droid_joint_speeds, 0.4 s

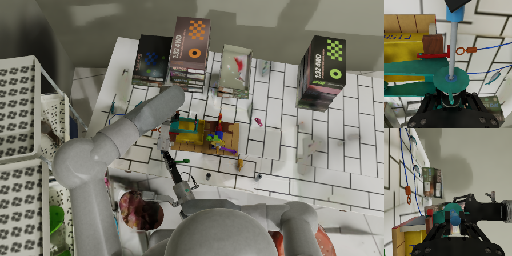R joints 40 10 -100 -86 -18 56 -39, 430 146 121, 89 45 5, -1 -8 100, 13. L joints -99 14 121 -60 15 -48 -54, 559 139 117, 17 7 -98, 7 99 8, 28. Camera 68 54 1236, 38 -1 -93, 2 -100 2

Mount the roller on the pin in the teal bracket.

[0.02, 0.00, 0.01, 0.03, 0.01, -0.04, 0.01, 1.00, 0.00, 0.00, 0.00, 0.00, 0.00, 0.00, 0.00, 0.75]
